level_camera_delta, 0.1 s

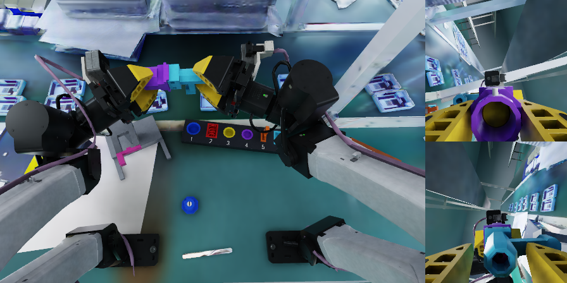R -21 314 273, -91 -6 41, 3 98 21, 51. L -116 316 268, 81 -16 56, -2 -97 -25, 38. Camera 590, 0 91 41, 100 0 0

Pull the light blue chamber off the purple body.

R500500500500500500461 L500500500500500500482
